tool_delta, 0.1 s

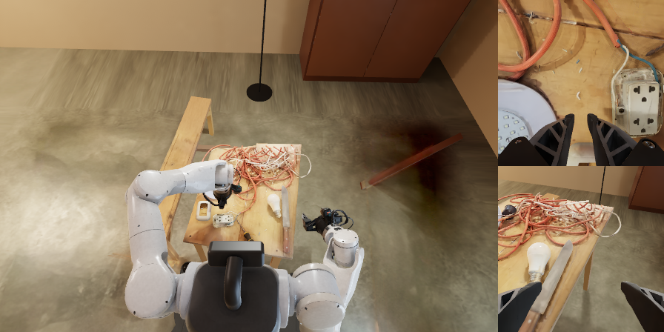R 283 1056 462, -21 60 77, 96 -1 27, 82. L -97 1169 570, -1 100 0, -1 0 -100, 15. Camera 1222, 2 84 55, 100 -2 0

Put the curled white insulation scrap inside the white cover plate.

L513496513500500499501
